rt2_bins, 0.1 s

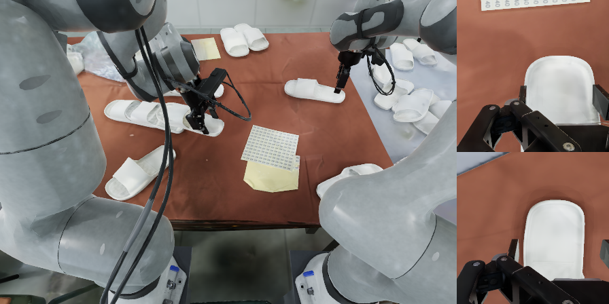R 688 -370 56, 0 0 -100, -95 31 0, 87. L 472 107 58, -14 -34 -93, -93 36 1, 73. Camera -111 12 710, 58 4 -81, 4 -100 -2

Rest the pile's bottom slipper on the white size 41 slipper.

0 128 128 120 128 128 128 0 128 131 123 129 128 127 156
